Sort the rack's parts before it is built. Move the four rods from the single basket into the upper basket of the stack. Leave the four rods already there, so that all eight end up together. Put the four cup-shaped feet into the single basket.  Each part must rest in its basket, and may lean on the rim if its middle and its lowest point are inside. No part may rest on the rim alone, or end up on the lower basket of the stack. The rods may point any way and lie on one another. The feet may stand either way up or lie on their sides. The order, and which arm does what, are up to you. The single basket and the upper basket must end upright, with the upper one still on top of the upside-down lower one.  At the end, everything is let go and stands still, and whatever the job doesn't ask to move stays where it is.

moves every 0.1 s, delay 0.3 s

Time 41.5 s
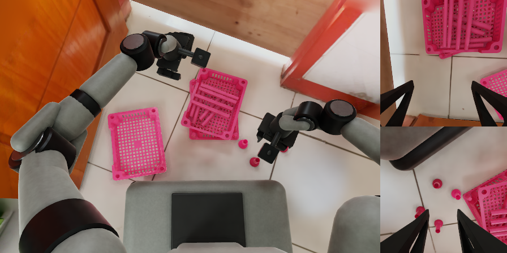C573 R561696294485597480417499555041e618608240 L497676356531594515465526410088e438612269

R501525491497509503500 L483477512505500499500
R499525491497508503500 L481484509503500500500
R499516493497505502500 L488490505
R498513496498503502500 L494496501
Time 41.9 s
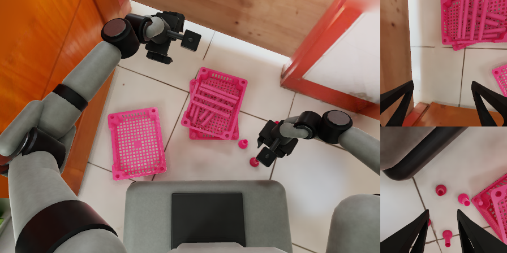C573 R563704290481595477423500564041e618611239 L492665362534591524467535413088e435610269

R499515498
R499517497499503501500
R498514497
R498511499
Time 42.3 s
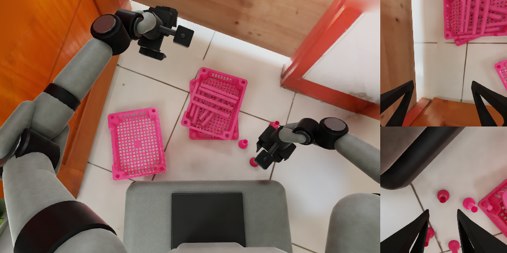C573 R564712288478594475428501569041e617615238 L488663364534590526467537413088e434609268

R499509500500501501500
R499507501
R500506502
R499505502
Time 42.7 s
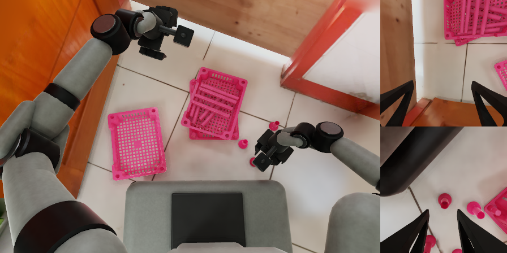C573 R563716287477594474429502570041e616618238 L488663364534590526467537413088e434609268

R499506501
R499506501
R499505501
R499502502
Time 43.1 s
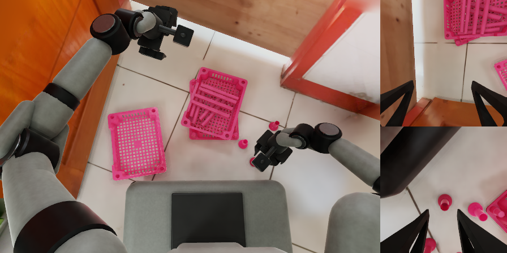C573 R563718287476594474429502571041e616620238 L488662364534590526467537413088e434608268

R500501502
R500501502
R500501502
R499501502
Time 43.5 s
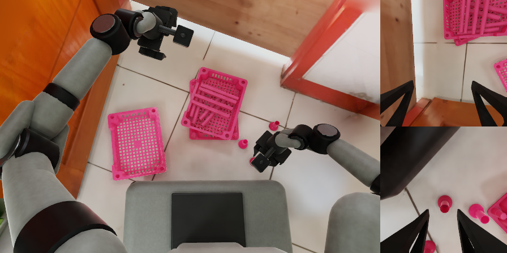C573 R563719287476593474429502571041e615621238 L488663364534591526467537413088e434608268

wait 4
R500510500
R500520500
R499524498
R496523498
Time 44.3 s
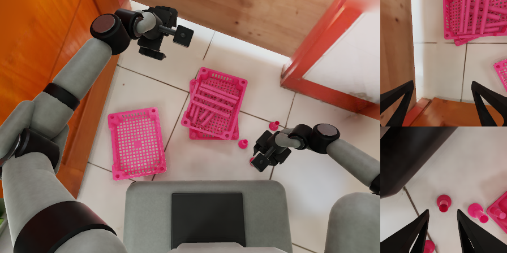C573 R563720287476594475429501570041e615622238 L488663364534591526467537413088e434608268

R497518501
R498514501
R498508500500500500487
R499504500500500500487
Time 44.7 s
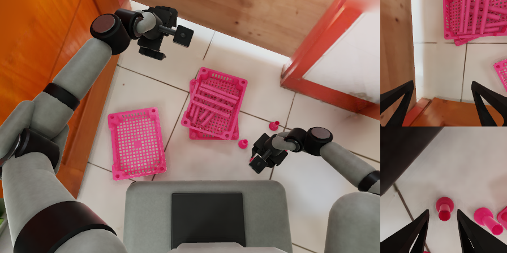C573 R564730287476594474429501571041e611628239 L488663364534591526467537413088e434608268

R499501501501500500464
R500500500501500500473
R500500500500501500483
R500500499500500500483
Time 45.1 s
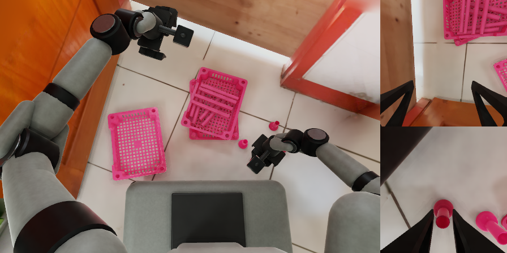C573 R563732287476594474429501570023e610630239 L488663364534591526467537413088e434608268

R500500499500500500483
R500488499
R499477499
R496463501
R494457502
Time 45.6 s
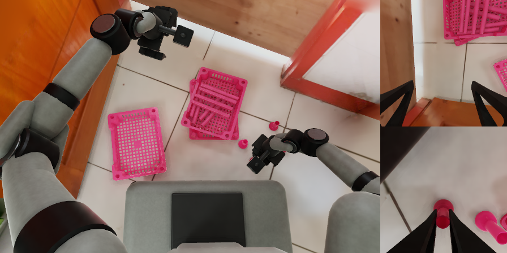C573 R562731287475594476429500570018e611629239 L488663364534591526467537413088e434608268

R484460504500501499490
R479469505501502498490
R485485500
R494495497
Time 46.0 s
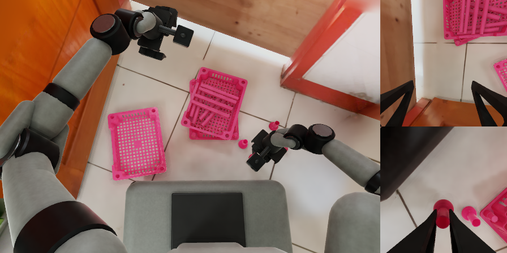C573 R558716289475594477430498571018e614622238 L488663364534591526467537413088e434608268

R503500498
R503500498
R503500498
R502500499
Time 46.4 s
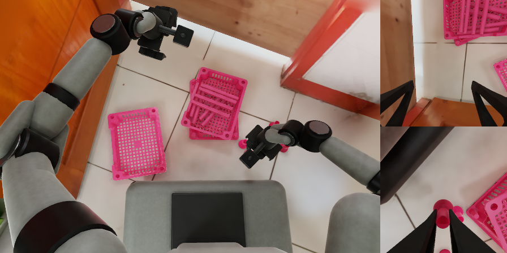C573 R553712290475594478430498572018e615620239 L488663364534591526467537413088e434608268

hold
hold
hold
hold
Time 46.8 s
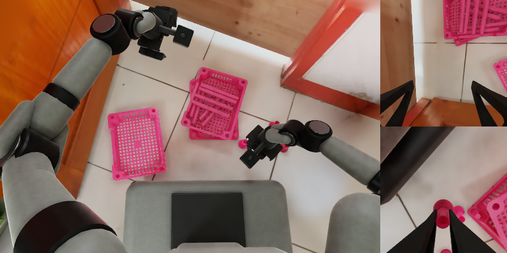C573 R554712289475594478430499572018e615620239 L488663364534591526467537413088e434608268

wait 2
R491501502
R482501503
R469500506502500501490
R461500509503500501490
R457499509504499501490
R456498509503499501490
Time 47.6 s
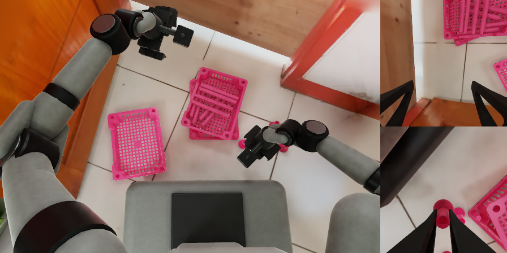C573 R551713289476594477432501573018e614622240 L488663364534591526467537413088e434608268

R457498509503500501490
R457498511503500501490
R459499510503500500490
R459499510503500500490
